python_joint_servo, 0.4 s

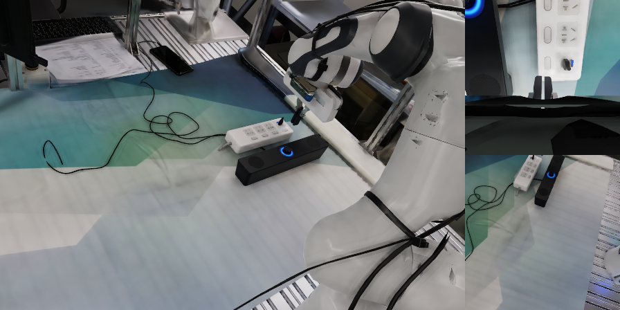R joints -43 32 6 -106 -2 136 -81, 504 -387 75, -1 4 -100, 100 -2 -1, 0. Camera -32 458 771, 47 -56 -68, -55 -79 27
arm.servo_j([-0.757, 0.556, 0.102, -1.855, -0.035, 2.381, -1.413])
arm.gripper.move(0.000)

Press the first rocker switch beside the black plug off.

arm.servo_j([-0.773, 0.593, 0.119, -1.841, -0.013, 2.390, -1.441])
